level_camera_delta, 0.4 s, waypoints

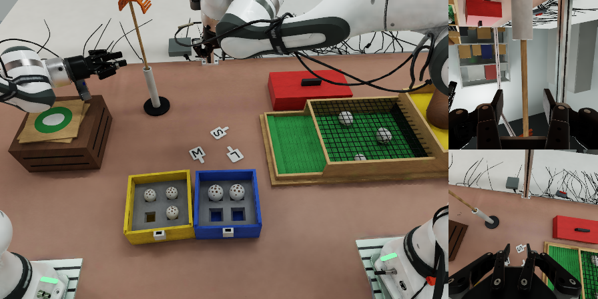R -28 537 758, -7 92 39, 98 -1 20, 45. L -356 601 843, 88 8 47, -47 -2 88, 50. Camera 869, 0 80 60, 100 0 0

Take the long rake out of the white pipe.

R500500500500500500501 L503504509497500500501
